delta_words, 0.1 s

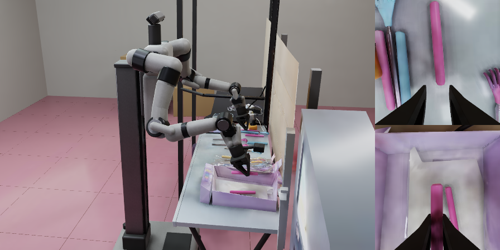R 245 718 1395, 42 90 -7, -23 3 -97, 12. L 344 778 2082, 29 95 -8, -26 0 -97, 25. Base. Camera 828, 0 34 94, 100 0 0

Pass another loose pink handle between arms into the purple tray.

R left 2 down 3 near 9 tipnear 2 tipleft 1 close 5 L down 1 near 1 open 1
